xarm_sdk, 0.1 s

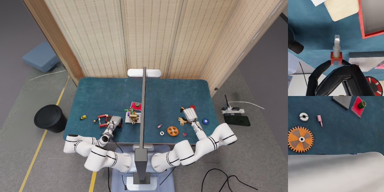R 364 -328 212, 28 57 -77, 86 22 47, 35, tips -26 93 124, -43 121 147, -35 73 84, -48 74 69, -61 80 56. L 350 187 40, -10 -63 -77, 99 -15 -1, 22, tips 26 92 113, 52 116 136, 44 73 82, 57 75 69, 70 80 55. Camera -156 -2 1303, 54 -1 -84, -1 -100 1
right.set_servo_cartesian([364.3, -327.6, 212.2, 148.6, -25.1, 118.6])
right.set_gripper_position(283)
right.move_thumb(-25.6, 93.3, 124.3)
right.move_index(-42.8, 121.1, 146.9)
right.move_middle(-34.9, 73.5, 83.9)
right.move_ring(-47.6, 74.4, 69.1)
right.move_little(-61.5, 80.5, 55.8)
left.set_servo_cartesian([350.4, 187.0, 39.8, -179.6, 39.9, 81.6])
left.set_gripper_position(183)
left.move_thumb(26.0, 92.5, 113.0)
left.move_index(52.3, 115.8, 136.2)
left.move_middle(44.5, 73.2, 82.3)
left.move_ring(57.3, 75.1, 68.6)
left.move_little(69.9, 80.4, 54.5)

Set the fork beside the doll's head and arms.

right.set_servo_cartesian([364.2, -327.6, 212.1, 148.8, -25.1, 118.6])
right.set_gripper_position(323)
right.move_thumb(-25.3, 93.9, 123.6)
left.set_servo_cartesian([348.4, 188.9, 34.9, -179.7, 40.4, 83.0])
left.set_gripper_position(0)
left.move_thumb(26.1, 92.4, 113.2)
